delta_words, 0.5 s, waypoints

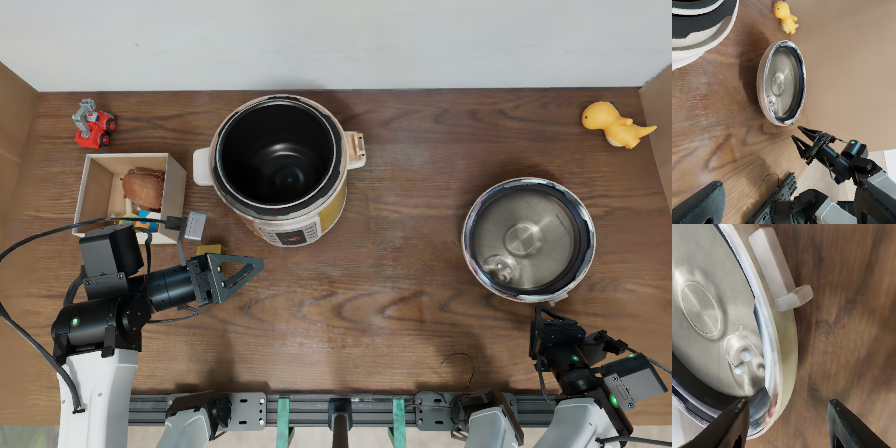R 393 769 25, 3 70 71, 5 71 -70, 38. L -134 566 97, 89 31 33, 38 -90 -20, 61. Camera 858, -1 96 27, 100 1 0

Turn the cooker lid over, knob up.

R down 36 away 35 cw 1 tipright 1 open 1 L left 3 away 1 tipnear 1 ccw 1 tipright 1 open 1
